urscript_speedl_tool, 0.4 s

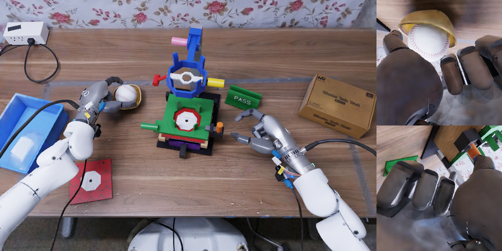R 131 731 369, -86 44 27, -33 -7 -94, 38, tips -49 -136 236, -47 -185 236, -19 -143 134, -1 -140 129, 18 -149 122. L -216 815 532, 52 78 35, -56 -1 83, 81, tips -71 119 228, -72 215 227, -29 149 127, -8 150 123, 8 157 114. Camera 863, -1 89 46, 100 1 0

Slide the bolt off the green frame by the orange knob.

speedl(in_tool([-0.026, 0.007, 0.074, 0.00, 0.00, 0.00]), a=5) # right
rq_move(147) # right
set_thumb([0.000, 0.000, 0.000]) # right
set_index([0.000, 0.000, 0.000]) # right
set_middle([0.000, 0.000, 0.000]) # right
set_ring([0.000, 0.000, 0.000]) # right
set_little([0.000, 0.000, 0.000]) # right
speedl(in_tool([0.000, 0.009, -0.097, 0.00, 0.00, 0.00]), a=5) # left
rq_move(30) # left
set_thumb([-0.001, -0.002, 0.000]) # left
set_index([0.000, 0.000, 0.000]) # left
set_middle([0.000, 0.000, 0.000]) # left
set_ring([0.000, 0.000, 0.000]) # left
set_little([0.000, 0.000, 0.000]) # left
